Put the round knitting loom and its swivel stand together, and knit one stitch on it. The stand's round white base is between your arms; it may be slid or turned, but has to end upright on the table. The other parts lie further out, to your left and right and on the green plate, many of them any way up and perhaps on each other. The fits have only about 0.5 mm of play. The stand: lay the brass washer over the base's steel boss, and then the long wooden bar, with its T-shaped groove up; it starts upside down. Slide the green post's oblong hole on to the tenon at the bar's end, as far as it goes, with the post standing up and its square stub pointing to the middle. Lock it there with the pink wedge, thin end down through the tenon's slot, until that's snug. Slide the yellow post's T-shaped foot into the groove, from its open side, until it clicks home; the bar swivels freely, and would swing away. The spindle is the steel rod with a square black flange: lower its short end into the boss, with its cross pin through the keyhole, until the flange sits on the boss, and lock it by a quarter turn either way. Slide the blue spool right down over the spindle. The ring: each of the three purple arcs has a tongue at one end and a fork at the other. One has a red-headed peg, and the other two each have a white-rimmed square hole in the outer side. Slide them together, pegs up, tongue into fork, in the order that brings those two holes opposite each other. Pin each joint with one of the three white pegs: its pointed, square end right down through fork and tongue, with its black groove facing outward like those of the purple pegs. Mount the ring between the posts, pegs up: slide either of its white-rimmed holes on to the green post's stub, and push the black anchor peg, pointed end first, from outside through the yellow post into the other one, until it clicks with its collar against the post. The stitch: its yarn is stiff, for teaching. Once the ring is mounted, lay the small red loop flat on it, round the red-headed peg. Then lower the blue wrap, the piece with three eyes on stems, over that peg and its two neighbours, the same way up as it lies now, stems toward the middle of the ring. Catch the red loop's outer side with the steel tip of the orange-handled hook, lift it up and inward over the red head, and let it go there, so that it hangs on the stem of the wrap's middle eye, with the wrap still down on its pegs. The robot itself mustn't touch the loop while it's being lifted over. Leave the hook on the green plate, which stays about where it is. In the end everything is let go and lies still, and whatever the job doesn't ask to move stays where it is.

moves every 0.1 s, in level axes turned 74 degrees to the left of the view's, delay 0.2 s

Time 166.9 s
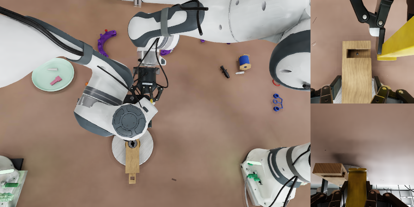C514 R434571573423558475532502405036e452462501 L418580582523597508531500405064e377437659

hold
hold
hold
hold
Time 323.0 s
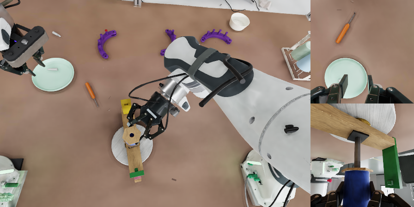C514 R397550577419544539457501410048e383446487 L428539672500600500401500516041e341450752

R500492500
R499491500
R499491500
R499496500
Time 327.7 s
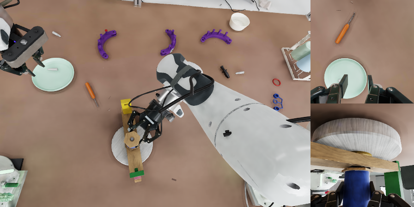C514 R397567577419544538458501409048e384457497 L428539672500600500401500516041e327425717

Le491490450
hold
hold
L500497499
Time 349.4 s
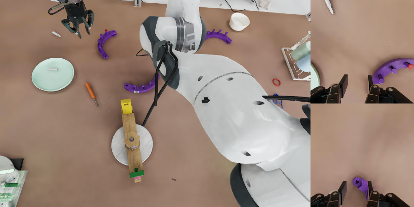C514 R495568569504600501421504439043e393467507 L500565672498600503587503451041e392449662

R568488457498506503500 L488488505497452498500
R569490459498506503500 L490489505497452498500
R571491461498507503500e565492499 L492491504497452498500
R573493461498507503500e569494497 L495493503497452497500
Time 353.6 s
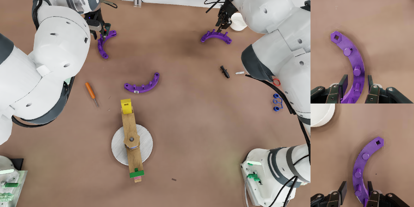C514 R589575513500600500405500468043e472482495 L512580661500600499486501599041e397491636

L502510501
L503510500
L503509499
L503510499
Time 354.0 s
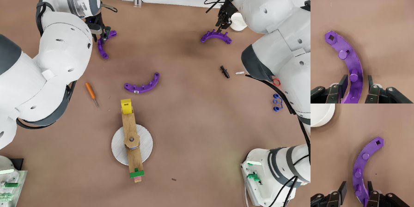C514 R589575513500600500405500468043e472482495 L512584661500600500486500599041e397494636

L503511499
L503509498
L503507498
L503505498
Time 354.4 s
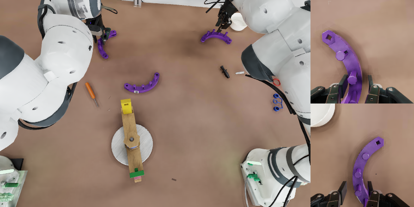C514 R589575513500600500405500468043e472482495 L512585662500600501486499599041e397495635

L503504497
L503503497
L503503499
L503502500
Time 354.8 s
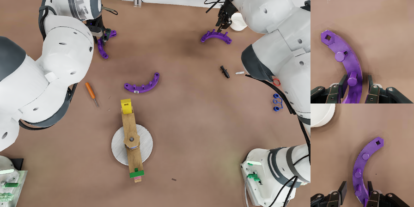C514 R589574513500600500405500468043e472482495 L512586661500600501486499599041e397495635

L502501501
L502500502
hold
hold
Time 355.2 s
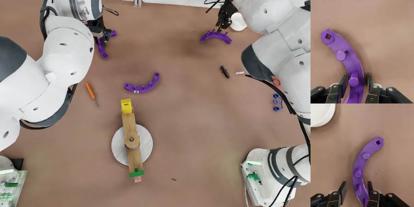C514 R589574513500600500405500468043e472482495 L513587661500600501487499599041e398496636

hold
L499499498
L498499498
L498499499
L498499499
L498499499
L498499499500499500460
L498499499500499500460
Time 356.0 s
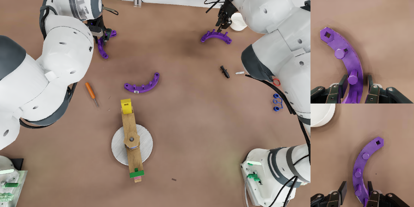C514 R589574513500600500405500468043e472482495 L513587661500600501487499599041e398496636

L497499501500500501460e499500499
L497500504502500501475e499499499
L498500503501500500475
L498500503501500500475
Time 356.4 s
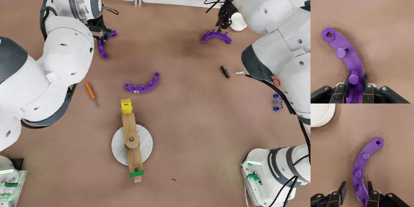C514 R589574513500600500405500468043e472482495 L513587660500600499486501599025e398497636

L498500503
L498500503
L498500503
L498500502
L498500501
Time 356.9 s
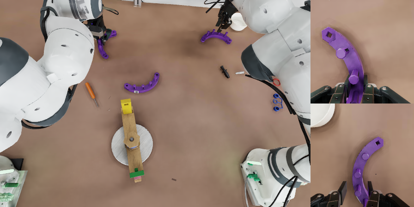C514 R588575513500600500405499468043e472482495 L513587661500600500487500599025e398497636

hold
hold
hold
hold
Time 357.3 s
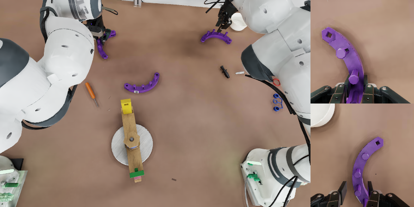C514 R588575513500600500405499468043e472482495 L513587661500600501486499599025e398497636

hold
L500485499500501500490
L500469499
L492452505500514500490
L484440511500527500490
L476438514499537501490
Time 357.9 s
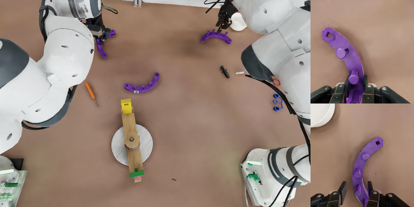C514 R588575513500600500405499468043e472482495 L513584662500600501489499599025e397496635

L470440514498541502490
L469447512498544503490e481446494
L469454510498545503490e481447497
L471461506498546503490
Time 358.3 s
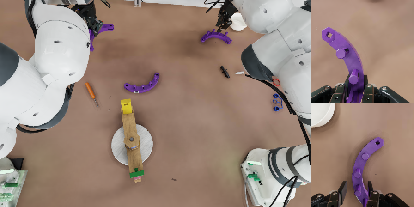C514 R588575513500600500405499468043e472482495 L509568666502600503527497596025e393489632

L474465504498546503490
L476469503499546502490
L478472503500546502490
L479475502500547502490
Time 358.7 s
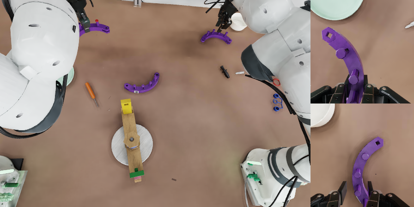C514 R588575513500600500405499468043e472482495 L502557669501600501569499573025e388479630

L481476502500547501490e483460506
L482478501500547501490e483459508
L483479500499547501490
L484481497499547501490
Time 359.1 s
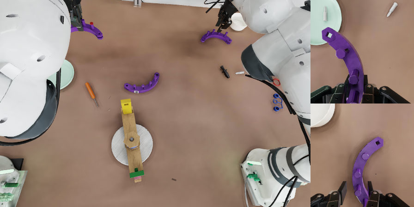C514 R588574513500600500405500468043e472482495 L497551670500600501595499531025e384473629

L486483496498548501490
L487485495499548501490
L488486495499548501490
L488487494499548501490
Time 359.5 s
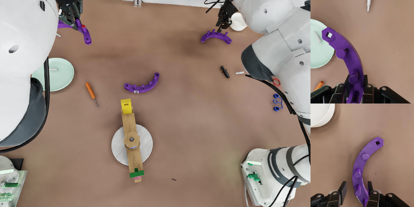C514 R588574513500600500405500468043e472482495 L493546670500600501599500489025e380466629

L489488493499548501490
L490490491499549500490e485459522
L491491490499549500490e485458524
L491492488498549500490
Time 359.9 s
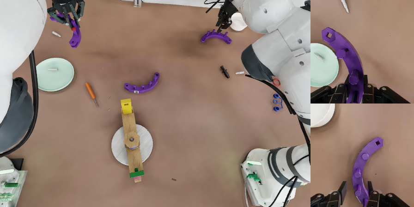C514 R588574513500600500405500468043e472482495 L488543670499600502579502438025e376460630

L492491487497549501490
L493491487497549500490
L494492486498550500490
L495493486498550500490
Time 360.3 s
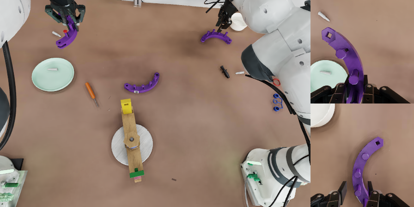C514 R588574513500600500405500468043e472482495 L485543669499600502540502408025e372453633

L496494484498550500490
L499493486498536499490
L503492488498521498490
L505490491499511498490
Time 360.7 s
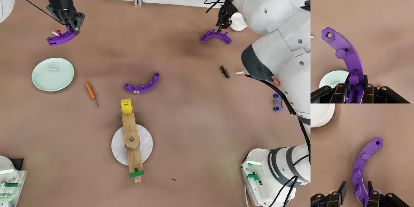C514 R588574513500600500405500468043e472482495 L482544667498600501493501400025e370449636

L506490492500507498490
L507491493500505498490
L507491493500505498490e499484518
L506491493499504499490e499485517
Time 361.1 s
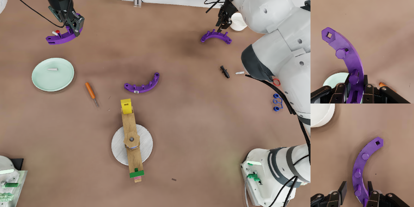C514 R588574513500600500405500468043e472482495 L481544666498600501483501402025e369446637

L504491494
L503492497
L503494500
L503498501
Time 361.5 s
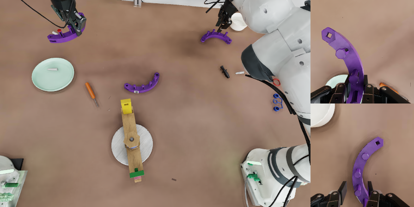C514 R588574513500600500405500468043e472482495 L482542664499600501477501403025e368444640

L503501501
L502502500
L502502500
L501502501
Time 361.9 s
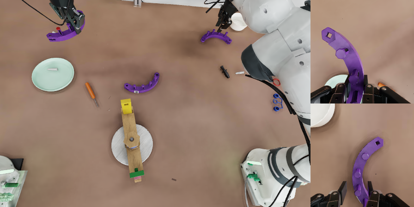C514 R588574513500600500405500468043e472482495 L482541664499600499479499402025e368441643

L501501502
L501501503
L501501503
L501502503
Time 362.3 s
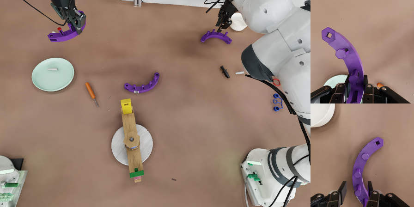C514 R588574513500600500405500468043e472482495 L482541663499600499479499402025e369442643

L501502503
L501501503
L499502500501514500490
L496502497500528500490
L494503493499540500490
L493505488498546500490
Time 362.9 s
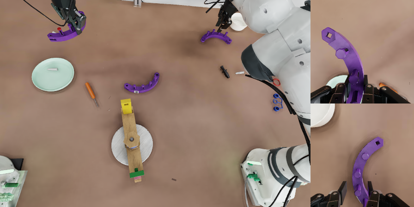C514 R588574513500600500405500468043e472482495 L482542664499600501473501404025e369443642

L492507484497549500490
L490508482496550500490
L489508480494550501490
L487508480493550501490e495473536
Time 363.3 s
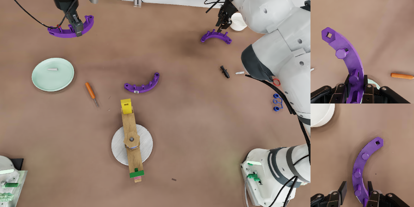C514 R588574513500600500405499468043e472482495 L482544663499600507435504424025e369443642

L488509479492550502490e496473538
L488509477491550502490
L488509475491550502490
L489509474492551501490
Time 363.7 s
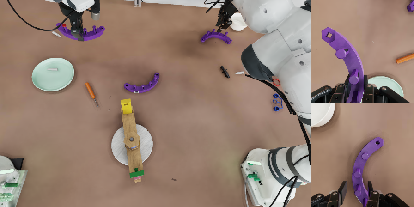C514 R588574513500600500405499468043e472482495 L481548660499600508407502464025e369441644

L490511473493551500490
L491513472493551500490
L492516471493551500490
L493517470494550501490
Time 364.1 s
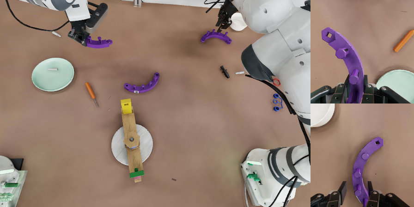C514 R588574513500600500405499468043e472482495 L481554656499600507401498513025e371440648

L495520469494550500490
L498522468495550500490e510498514
L502528466495551499490e515503511
L505533465496551499490
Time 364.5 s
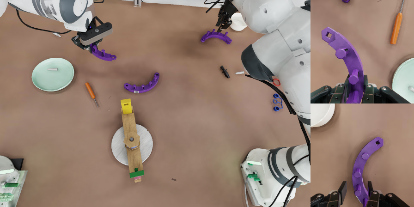C514 R588574513500600500405500468043e472482495 L480562650498600505419496559025e374441649

L511537463496548499490
L516540462498545499490
L515538466498532498490
L513534470498520497490e521521498
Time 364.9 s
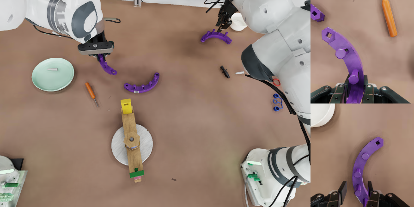C514 R588574513500600500405500468043e472482495 L479573643498600502451497587025e379444650

L510521477498511497490e514512502
L507507481497507497490
L506495485497505497490
L504496486497504498490
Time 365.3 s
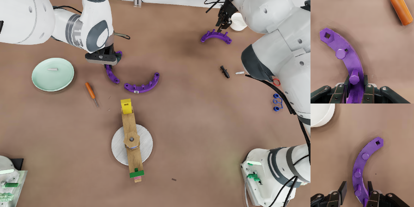C514 R588574513500600500405500468043e472482495 L481587637498600504474496596026e386452647

L503498485497504498490
L503499485497504498490
L503499485497504498490
L502499485497505497490
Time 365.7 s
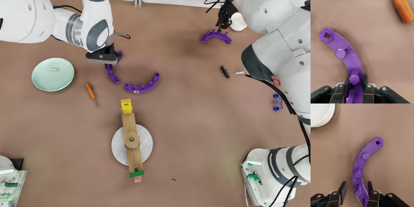C514 R588574513500600500405500468043e472482495 L482587637498600503474496596025e387452648

L502499485498505497490
L502499485498505498490
L502499486498504498490
L501499487498503498490
L501499489498503498490
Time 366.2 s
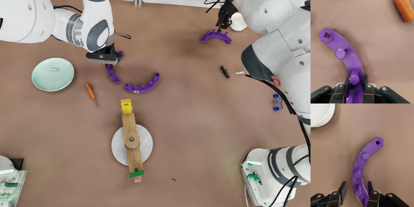C514 R588574513500600500405500468043e472482495 L482587636499600503475497597025e387452648

L500499492498502499490
L499499493
L499499494
L499499494
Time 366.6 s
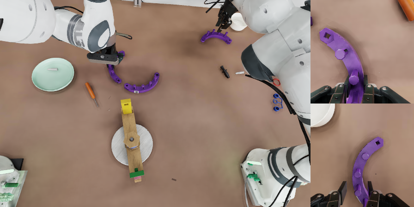C514 R588574513500600500405500468043e472482495 L483587635500600502476498597025e387452648

L499499494
L499499494
L499499494
L499499494
L499499494
L499499494
L499499494
L498500495500502499490
L498501496502503500490
L498501495502503500490
L497501494
L496501492
L496501491
L495501490
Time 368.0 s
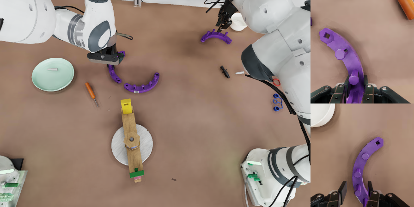C514 R588574513500600500405500468043e472482495 L483587634500600503478497597025e387453648

L495501489
L494501488
L494501488
L494501488
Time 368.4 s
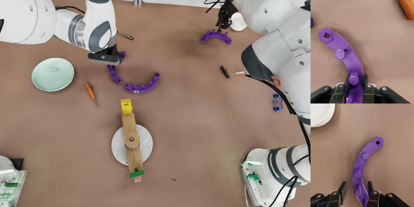C514 R588574513500600500405500468043e472482495 L483587634500600503478497598025e387453648

L494501489
L494501489
L494501489
L494501489
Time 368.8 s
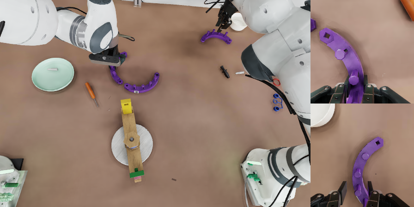C514 R588574513500600500405500468043e472482495 L482587632500600503479497598025e387453647

L494501488
L494501488
L494501488
L494501489
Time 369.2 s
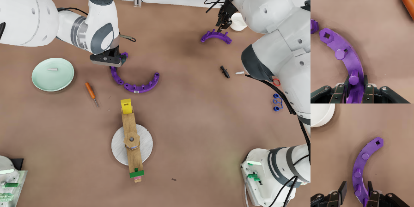C514 R588574513500600500405500468043e472482495 L482587631500600503480497598025e387453647

L494501489
L494501489
L494501489
L494501489
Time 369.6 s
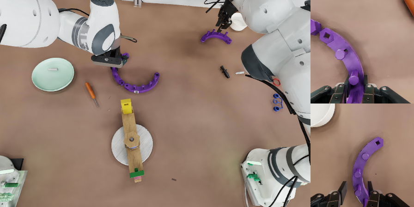C514 R588574513500600500405500468043e472482495 L482587629500600503480497598025e386453646

L494501489
L494501489
L494501489
L494501489
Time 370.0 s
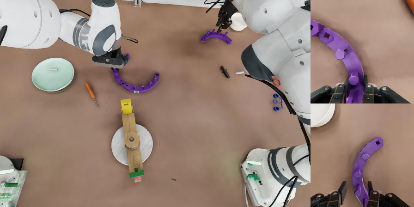C514 R588574513500600500405500468043e472482495 L481587628500600503480497598025e386453646

L494501489
L494501490
L494501490
L495501491
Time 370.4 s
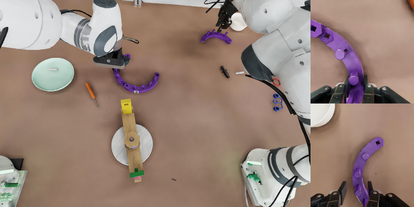C514 R588574513500600500405500468043e472482495 L481587627500600503480497598025e386453646

L495501492
L495501493
L495501493
L495501493
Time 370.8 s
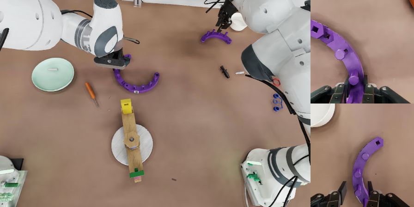C514 R588574513500600500405500468043e472482495 L481587626500600503480497598025e386453645

L495501494
L496501496
L496501497
L496501497
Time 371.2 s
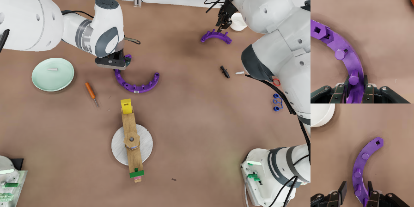C514 R588574513500600500405500468043e472482495 L481587625500600503479497598025e385453645

L497501498
L497501498
L497501498
L497501499
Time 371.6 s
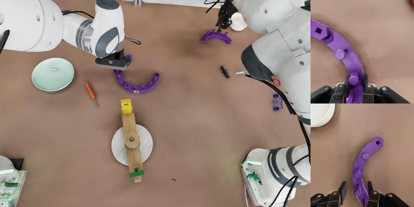C514 R588574513500600500405500468043e472482495 L480587625500600503479497598025e385453645

L497501499
L497501500
L497501500
L497501500
L497501500
L497501500
L497501500
L497501500
L496502500
L495502500
L495502499
L494502498
L494502497
L494502497
L495502497
L495502498
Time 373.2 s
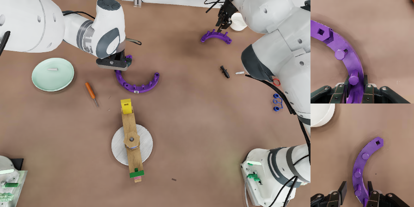C514 R588574513500600500405500468043e472482495 L480587624500600503478497598025e385453644

L495502499
L495502499
L496502499
L496502499
L496502499
L496502500
L496502500
L496502500
L496502500
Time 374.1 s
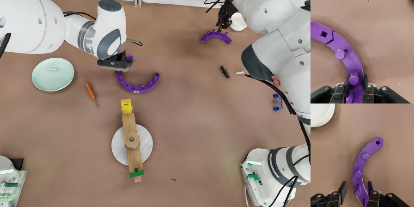C514 R588575513500600500405500468043e472482495 L479587622500600503479497598025e385453644

L496502500
L496502500
L496502500
L496502500
L496502501
L496502501
L496502501
L496502501
L496502502
L496502503
L496502504
L496502504
L496502503
L496502502
L496502502
L496502501
L495502501
L495502501
L495502501
L495502501
L495502501
L495502501
L495502501
L495502501
L495502501
L495502501
L495502501
L495502501
L495502501
L495502501
L495502501
R501510500 L495502501
R501517500 L495502501
R502518500 L495502501
R503520499 L495502501
R503521498 L495502501
R504520498 L495502501
R504519498 L495502501
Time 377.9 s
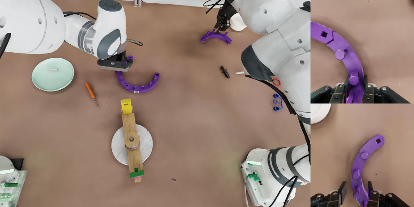C514 R588578514499600501405499468043e473483495 L479587622500600503479497598025e385453644

R504517498 L495502501
R504515498 L495502501
R504513498 L495502501
R505513499 L495502501
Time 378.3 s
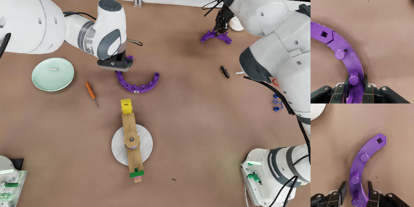C514 R588582513499600501405499468043e473485495 L479587622500600503479497598025e385453644

R505513499 L495502501
R505511499 L495502501
R505509499 L495502501
R505507499 L495502501
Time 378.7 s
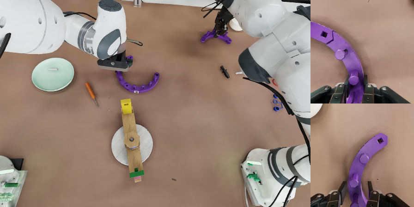C514 R588585513499600501405499469043e473486495 L479587622500600503479497598025e385453644

R505506499 L495502501
R505505500 L495502501
R504504500 L495502501
R504502500 L495502501
